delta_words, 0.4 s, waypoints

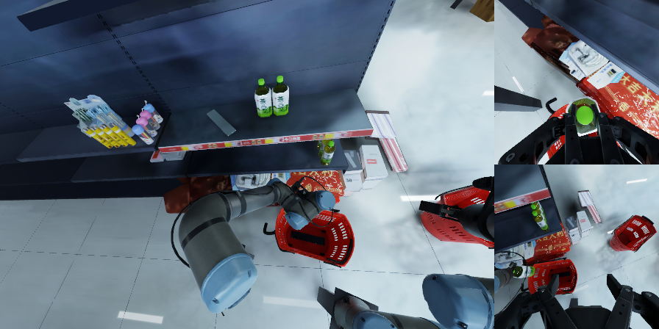R 459 574 134, 18 89 41, 92 0 -40, 87. L 67 926 318, -37 86 35, 72 2 70, 32. Camera 1596, -16 84 52, 98 19 0

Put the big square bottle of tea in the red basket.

R open 1 L right 24 down 153 near 48 ccw 11 close 22
